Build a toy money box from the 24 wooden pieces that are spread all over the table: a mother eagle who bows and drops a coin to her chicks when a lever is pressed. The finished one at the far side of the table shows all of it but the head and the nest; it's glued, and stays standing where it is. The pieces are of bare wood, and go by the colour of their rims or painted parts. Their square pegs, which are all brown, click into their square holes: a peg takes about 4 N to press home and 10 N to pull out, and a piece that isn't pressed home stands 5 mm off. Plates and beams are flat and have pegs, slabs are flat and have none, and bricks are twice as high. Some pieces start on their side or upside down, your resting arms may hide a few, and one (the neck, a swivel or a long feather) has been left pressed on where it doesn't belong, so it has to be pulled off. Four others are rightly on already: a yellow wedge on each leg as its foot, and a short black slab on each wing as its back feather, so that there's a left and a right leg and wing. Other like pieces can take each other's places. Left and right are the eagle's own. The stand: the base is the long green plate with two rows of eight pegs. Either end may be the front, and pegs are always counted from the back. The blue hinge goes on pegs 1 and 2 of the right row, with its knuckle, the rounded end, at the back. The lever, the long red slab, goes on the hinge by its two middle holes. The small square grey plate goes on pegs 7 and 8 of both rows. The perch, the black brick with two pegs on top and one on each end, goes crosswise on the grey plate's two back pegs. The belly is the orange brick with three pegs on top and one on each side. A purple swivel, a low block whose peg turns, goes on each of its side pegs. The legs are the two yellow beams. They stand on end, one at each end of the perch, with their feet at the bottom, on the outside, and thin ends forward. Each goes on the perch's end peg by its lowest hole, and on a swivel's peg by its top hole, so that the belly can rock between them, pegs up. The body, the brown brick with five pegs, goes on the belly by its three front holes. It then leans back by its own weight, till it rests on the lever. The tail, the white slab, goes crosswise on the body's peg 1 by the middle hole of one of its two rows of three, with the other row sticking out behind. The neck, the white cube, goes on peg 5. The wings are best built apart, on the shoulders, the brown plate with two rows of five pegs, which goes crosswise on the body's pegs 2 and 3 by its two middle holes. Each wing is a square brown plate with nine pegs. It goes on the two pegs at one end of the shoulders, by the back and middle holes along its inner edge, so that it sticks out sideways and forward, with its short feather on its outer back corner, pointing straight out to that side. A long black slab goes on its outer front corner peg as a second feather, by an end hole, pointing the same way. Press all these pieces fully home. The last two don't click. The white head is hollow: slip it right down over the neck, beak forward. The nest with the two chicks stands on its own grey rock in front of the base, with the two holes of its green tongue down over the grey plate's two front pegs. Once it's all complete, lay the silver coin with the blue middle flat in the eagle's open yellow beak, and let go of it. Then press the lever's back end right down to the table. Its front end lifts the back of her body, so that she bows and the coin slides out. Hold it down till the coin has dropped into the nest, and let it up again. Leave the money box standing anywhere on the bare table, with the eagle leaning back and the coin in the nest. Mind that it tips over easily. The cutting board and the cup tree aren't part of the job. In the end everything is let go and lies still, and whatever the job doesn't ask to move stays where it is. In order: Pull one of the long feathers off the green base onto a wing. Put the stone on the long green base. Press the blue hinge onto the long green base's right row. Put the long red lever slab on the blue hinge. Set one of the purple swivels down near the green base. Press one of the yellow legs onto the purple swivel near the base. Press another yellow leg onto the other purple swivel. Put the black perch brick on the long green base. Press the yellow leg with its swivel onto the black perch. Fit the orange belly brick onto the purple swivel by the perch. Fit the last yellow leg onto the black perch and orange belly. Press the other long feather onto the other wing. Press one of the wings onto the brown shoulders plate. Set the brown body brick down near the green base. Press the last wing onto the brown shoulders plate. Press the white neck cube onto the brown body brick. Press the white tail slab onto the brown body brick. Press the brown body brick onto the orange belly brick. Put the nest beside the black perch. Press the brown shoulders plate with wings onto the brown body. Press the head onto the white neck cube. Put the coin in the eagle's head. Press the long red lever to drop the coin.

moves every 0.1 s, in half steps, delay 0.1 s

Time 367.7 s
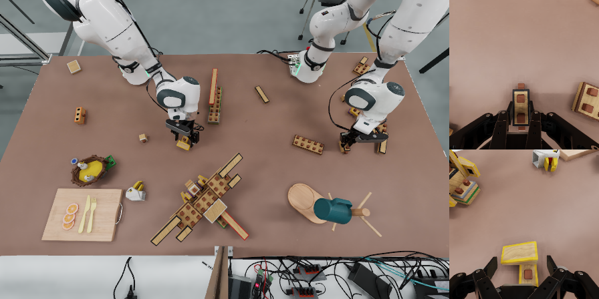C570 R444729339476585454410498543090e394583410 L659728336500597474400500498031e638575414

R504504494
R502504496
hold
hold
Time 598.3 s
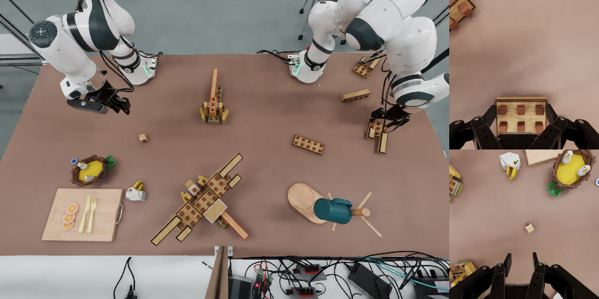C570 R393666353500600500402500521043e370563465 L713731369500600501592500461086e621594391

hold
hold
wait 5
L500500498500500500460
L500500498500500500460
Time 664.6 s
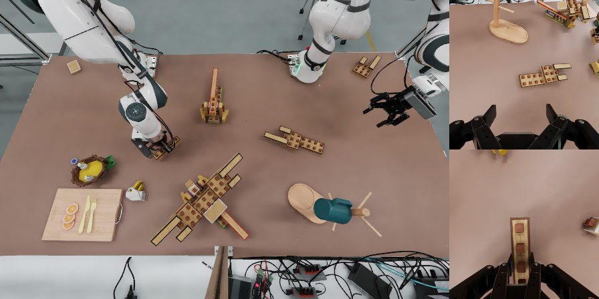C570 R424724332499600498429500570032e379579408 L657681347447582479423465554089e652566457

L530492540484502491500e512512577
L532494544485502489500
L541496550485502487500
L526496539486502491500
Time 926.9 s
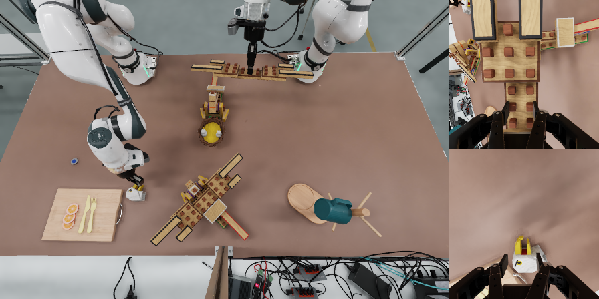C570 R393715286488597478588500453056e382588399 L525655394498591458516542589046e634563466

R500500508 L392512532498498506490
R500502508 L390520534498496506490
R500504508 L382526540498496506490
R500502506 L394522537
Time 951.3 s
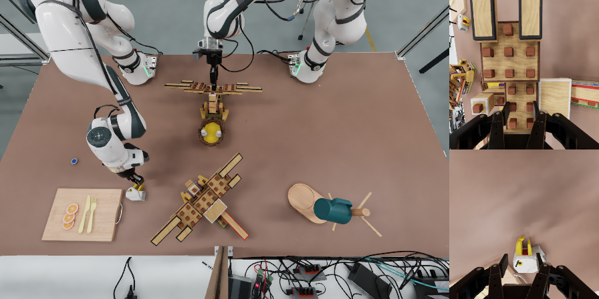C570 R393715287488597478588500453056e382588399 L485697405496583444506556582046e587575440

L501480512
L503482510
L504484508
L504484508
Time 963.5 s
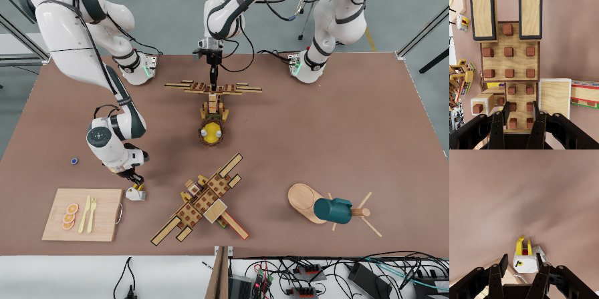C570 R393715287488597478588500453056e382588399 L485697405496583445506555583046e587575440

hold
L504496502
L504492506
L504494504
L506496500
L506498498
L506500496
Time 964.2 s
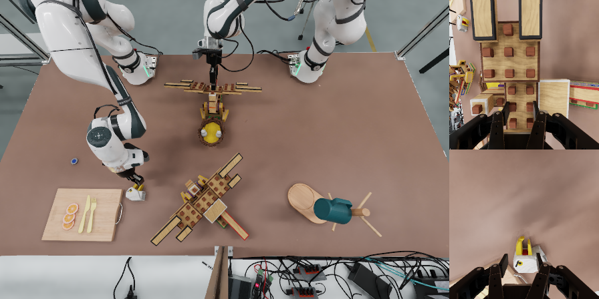C570 R393715287488597478588500453056e382588399 L485697405495583445506555583046e587575440

L506500496
L506500496
L506500496
L506500496
L506500496
L504500496
L504500498
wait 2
L502502500
L502502498
L502504498
L502506496
L502508496
L502510494
L504512494
L504514492
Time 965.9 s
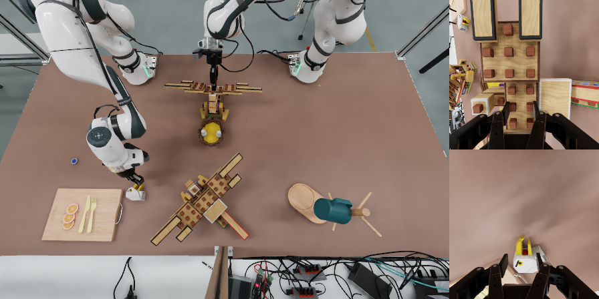C570 R393715287488597478588500453056e382588399 L485697405496583444506556583046e587575440

L504514492
L504514492
L504514494
L504514494
L504514494
L504514494
L504514494
L504514494
L502510494
L502504496
L500500498
L500494498
L500490502
L500486504
L500480508
L501474512
L505472514
L511470517
L515470519504500500490
L515472519
L517476517
L517480517
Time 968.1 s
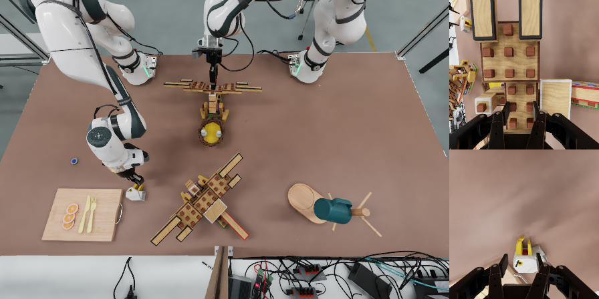C570 R393715287488597478588500453056e382588399 L485695405495582444506557582046e588574440

L517484517
L517484517
L515484513
L512486507
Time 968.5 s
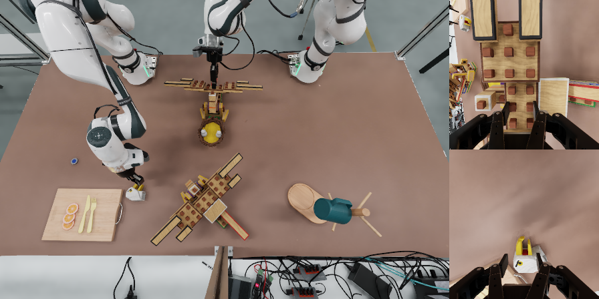C570 R393715287488597478588500453056e382588399 L486694406495583445505556583046e589574441

L508492502
hold
L498504498
L496506500
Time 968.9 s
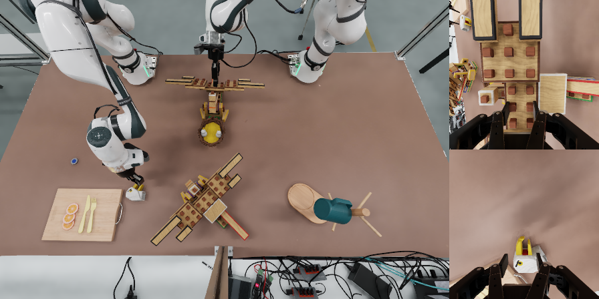C570 R393715287488597478588500453056e382588399 L488692407495583445506555583046e591572442

L494506500
L492506502
L492506502
L492506502
L488510499
L484514499
L482514499
L480514495
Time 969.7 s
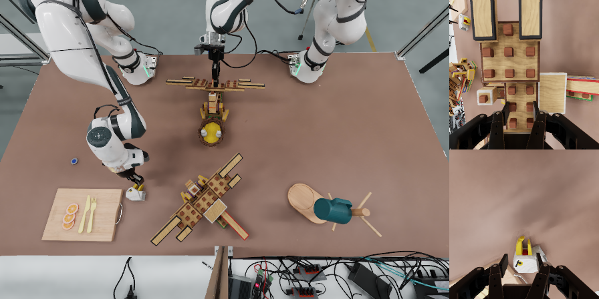C570 R393715287488597478588500453056e382588399 L488693407496584445506555583046e591572442

L480514491
L481514487
L481514485
L481510485
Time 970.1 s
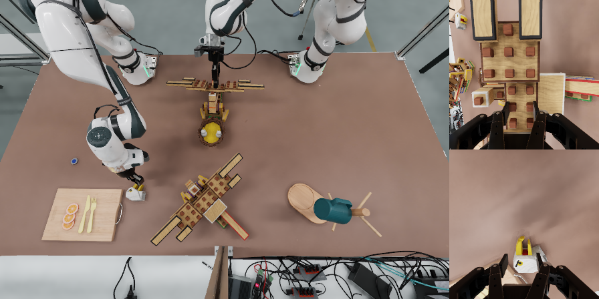C570 R393715287488597478588500453056e382588399 L488695407497584446507554584046e590573441

L481506485
L481502487496500504490
L481500487494500504490
L483498489494500504490
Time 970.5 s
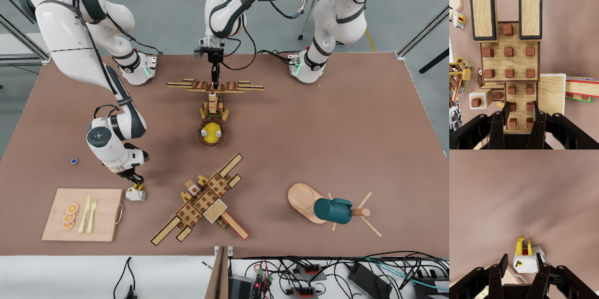C570 R393715287488597478588500453056e382588399 L488696407497585447507553584046e589573441

L488500493
L494502500
hold
L500500504
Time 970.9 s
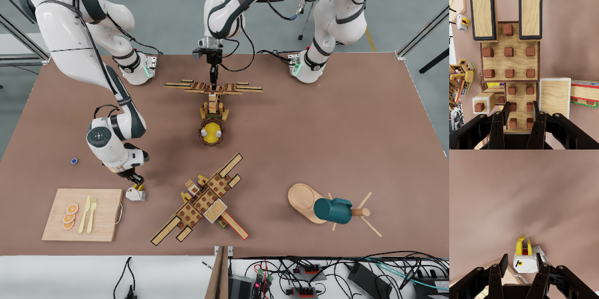C570 R393715287488597478588500453056e382588399 L485696405496584445506555583046e588574440

L502496502
L502496500
L504496498
L504496496
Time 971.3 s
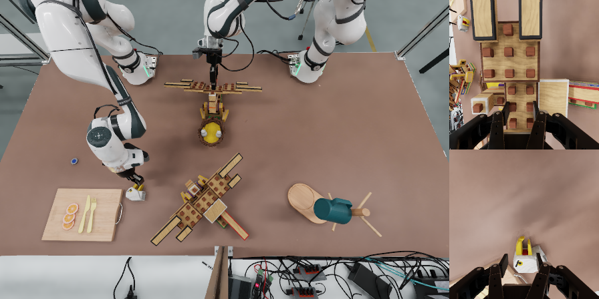C570 R393715287488597478588500453056e382588399 L485696406495583445506555583046e588574440

L504496498
L504496498
L504496500
L504496500
L504498498
L504500498
L504502496
L502504496
L502504496
L502504498
L502504498
L502504500
L502504500
L502504500
L502504500
L502504500
L502502504
L504498508
L502500508
L502502506
L502504504
L502506504
L502506504
L502506504
L502504504
L502504504
L500504502
hold
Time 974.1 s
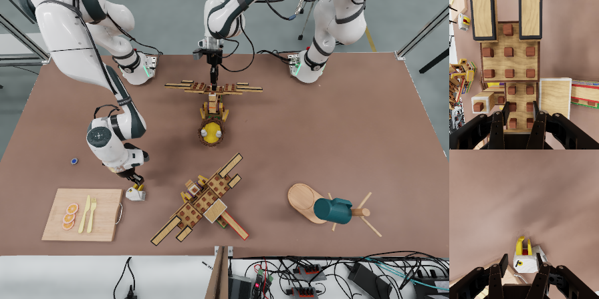C570 R393715287488597478588500453056e382588399 L486696405496583444506556583046e588574440

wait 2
L498496506
L496494508
L496496506
L498498504
L498500500
hold
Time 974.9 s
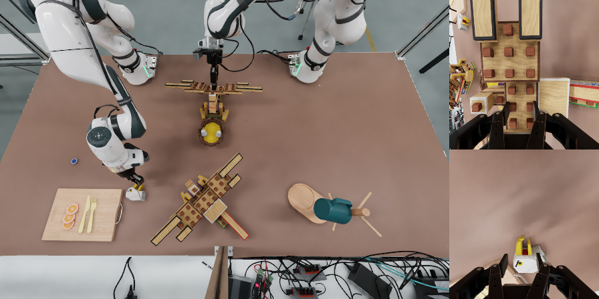C570 R393715287488597478588500453056e382588399 L486697405496583444506556583046e587575440

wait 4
L498502498
L498502498
L498504496
L498506496
L498508494
L498510492
L498510492
L501512490
L502512492
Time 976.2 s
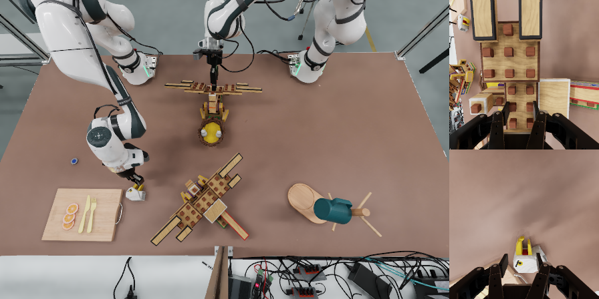C570 R393715287488597478588500453056e382588399 L485697405495583444506556583046e587575440

L502510492
L502506494
L502504496
L502504496
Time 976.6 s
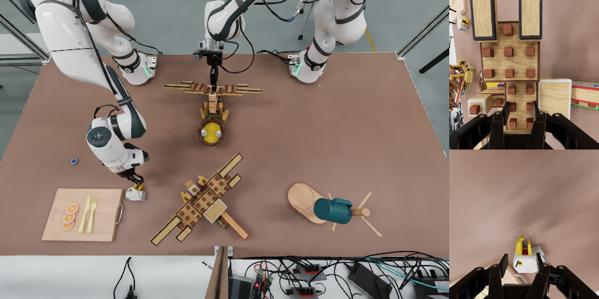C570 R393715287488597478588500453056e382588399 L485698405495583444506556583046e587575440

L502504496
L502504496
L502504496
L502504496
L502504496
L502504496
L502504498
L502504498
L502504498
L502504498
L502504498
L502504498
L502504498
L502504494
L501506490
L503512490
L503516490502498498490
L505520490
L507524490
L507528490502500496490
L509532490
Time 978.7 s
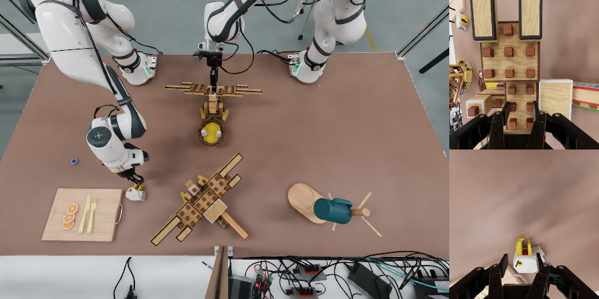C570 R393715287488597478588500453056e382588399 L485699404495583445505555583046e586575439

L511536491
L510540493504500496490
L512544493
L513550491504498496490
L513550491504498496490
L513550491504498496490
L513550491504498496490
L513550491504498496490
L513550491504498496490
L513550491504498496490
L513550491504498496490
L513550491504498496490
L508534492
L504520494502500498490
L502508496
L500498498500500500490
L500498498500500500522
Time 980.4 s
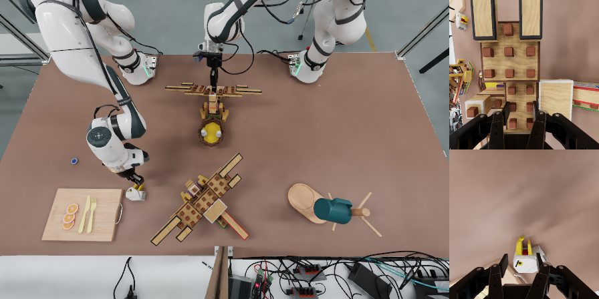C570 R393715287488597478588500453056e382588399 L485699403495583445505555583045e586576439

L500498498500500500522
L500498498500500500522
L500498498500500500516
L496496506
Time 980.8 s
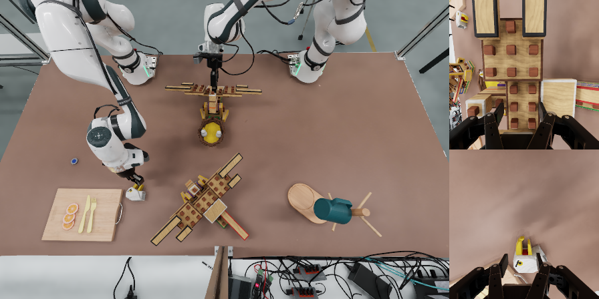C570 R393715287488597478588500453056e382588399 L486700402496583445505555583066e586576438

L493496512
L493494512
L493494512
L493494510
L496496508
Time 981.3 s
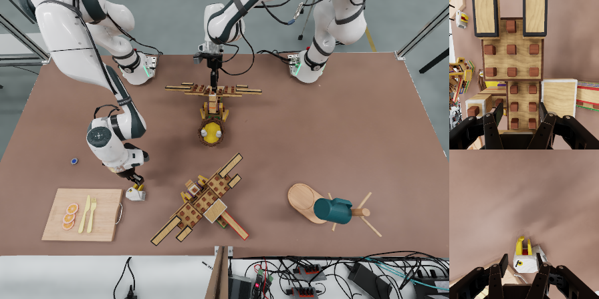C570 R393715287488597478588500453056e382588399 L486700402496583445505555583068e586576438

L498496504
L502498500
L504494500
L504490502
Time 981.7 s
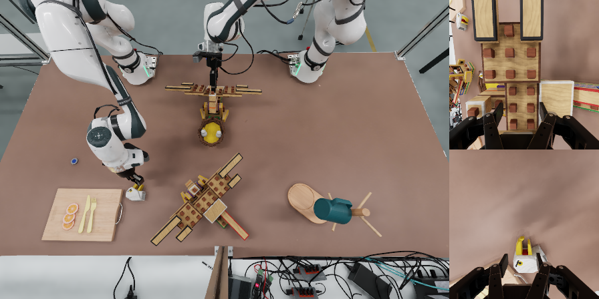C570 R393715287488597478588500453056e382588399 L485699403495583445505556583068e586576439

L503480510
L505472516
L509458526
L512448531
L516438535
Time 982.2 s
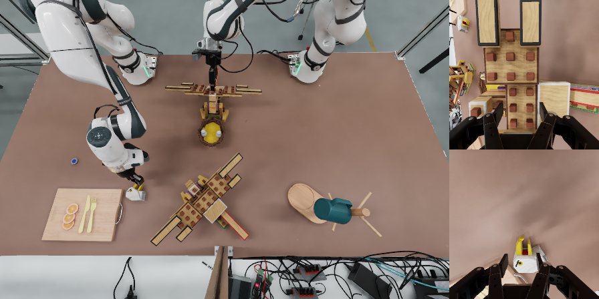C570 R393715287488597478588500453056e382588399 L484697405494583445505555583068e587575440

L518434537
L521450525
L521468515
L524486505
